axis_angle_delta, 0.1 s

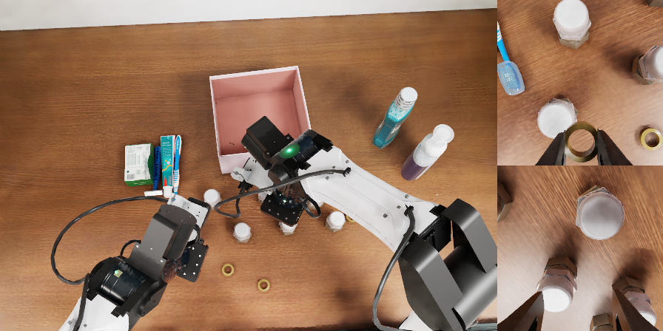R 263 -47 75, 1 0 -100, 87 -50 1, 44. L 201 134 86, 45 -20 -87, -41 -91 0, 20. Camera 18 17 894, 37 0 -93, -4 -100 -2

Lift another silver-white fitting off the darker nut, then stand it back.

right position: -1.6 0.0 0.8; rotation: 0.17 -0.07 -0.98 13.7; gripper: 4.4
left position: 0.0 0.0 0.0; gripper: 0.9
